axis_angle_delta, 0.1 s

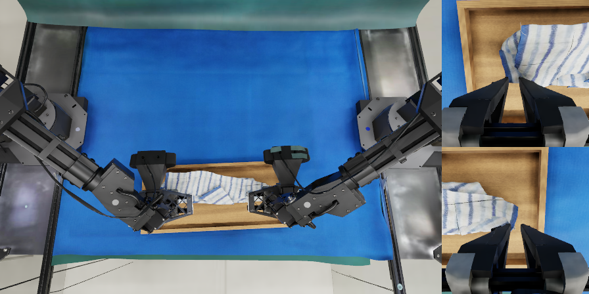R -180 -130 54, 24 2 -97, 5 -100 -1, 11. L -191 138 53, 26 1 -97, 4 -100 0, 11. Camera -278 8 790, 29 -1 -96, 1 -100 1

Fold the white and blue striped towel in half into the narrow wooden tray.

right position: -0.4 -0.2 -0.2; rotation: -0.68 -0.16 0.72 0.7; gripper: 2.3
left position: -0.4 0.2 -0.1; rotation: 0.63 0.68 -0.37 0.1; gripper: 2.3
